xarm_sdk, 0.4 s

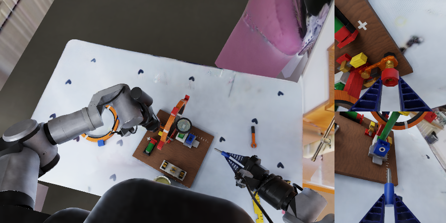R 334 -203 89, 47 76 -44, 84 -24 50, 15. L 420 102 69, 19 -19 -96, 71 71 0, 25. Camera 140 -12 915, 36 8 -93, 23 -97 0
right.set_servo_cartesian([334.4, -202.8, 88.5, 131.4, -48.6, 114.7])
right.set_gripper_position(121)
left.set_servo_cartesian([419.5, 101.8, 69.0, 179.8, 15.7, 135.0])
left.set_gripper_position(210)

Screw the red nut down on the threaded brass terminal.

right.set_servo_cartesian([334.3, -202.9, 88.5, 131.4, -48.5, 114.6])
right.set_gripper_position(0)
left.set_servo_cartesian([418.4, 102.0, 60.8, 179.8, 15.6, 134.9])
left.set_gripper_position(0)
